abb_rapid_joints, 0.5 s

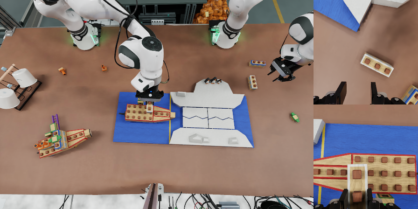R joints 39 35 10 -84 -22 124 59, 551 -21 184, 26 -7 -96, -1 -100 7, 31. L joints 36 -13 -16 -150 -4 137 87, 392 672 170, -2 0 -100, -91 -42 2, 41. Camera 826 30 936, -33 -2 -94, 0 100 -2
T_ROB_R: MoveAbsJ [38.6,34.8,9.6,-83.8,-22.0,124.2,58.5], vmax, fine, tool0;
T_ROB_R: g_MoveTo 31.3;
T_ROB_L: MoveAbsJ [35.7,-12.9,-16.4,-149.7,-3.8,137.1,87.5], vmax, fine, tool0;
T_ROB_L: g_MoveTo 40.8;

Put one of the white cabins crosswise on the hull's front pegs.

T_ROB_R: MoveAbsJ [39.1,38.4,9.0,-79.6,-21.5,123.2,60.3], vmax, fine, tool0;
T_ROB_R: g_MoveTo 0.0;
T_ROB_L: MoveAbsJ [34.9,-14.0,-15.2,-150.5,-3.8,137.7,87.8], vmax, fine, tool0;
T_ROB_L: g_MoveTo 41.3;
